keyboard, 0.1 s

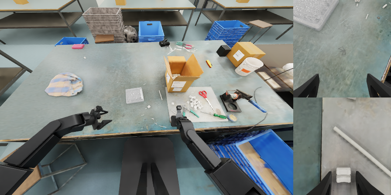R 211 620 176, 0 87 49, 100 0 1, 34. L -251 525 161, 58 71 40, 57 -1 -82, 66. Base. Camera 637, 0 86 50, 100 0 0

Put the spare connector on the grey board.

R> d2 f1 s5 k2 e1 z2
